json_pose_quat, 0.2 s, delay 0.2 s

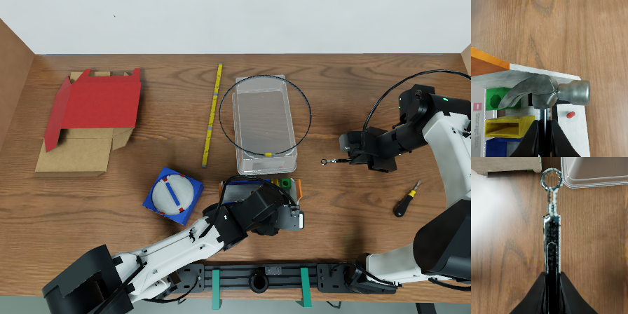R 286 -243 153, 0 42 -91, 100 0 0, 10. L 175 -51 96, 29 -59 -75, -93 1 -37, 10. Camera 32 53 820, 37 2 -93, 0 -100 -2
{"right": {"position": [0.286, -0.243, 0.153], "rotation": [0.151, -0.692, -0.690, -0.151], "gripper": 0.010}, "left": {"position": [0.175, -0.051, 0.096], "rotation": [0.091, 0.614, -0.705, 0.342], "gripper": 0.010}}

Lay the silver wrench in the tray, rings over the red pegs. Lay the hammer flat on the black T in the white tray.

{"right": {"rotation": [0.150, -0.691, -0.691, -0.151], "gripper": 0.000}, "left": {"position": [0.182, -0.045, 0.075], "rotation": [0.090, 0.618, -0.706, 0.333], "gripper": 0.000}}
